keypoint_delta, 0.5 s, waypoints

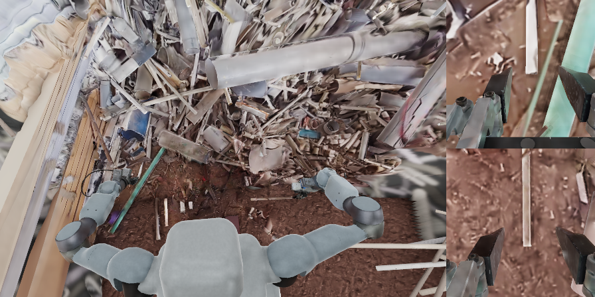R 386 1407 338, -34 94 -2, -5 0 100, 50. L -574 1438 452, 5 86 50, 99 3 -15, 44. Camera 1522, -1 91 41, 100 1 0

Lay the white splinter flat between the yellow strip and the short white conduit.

R501501499497499497499499506 L502531519486500501512501496
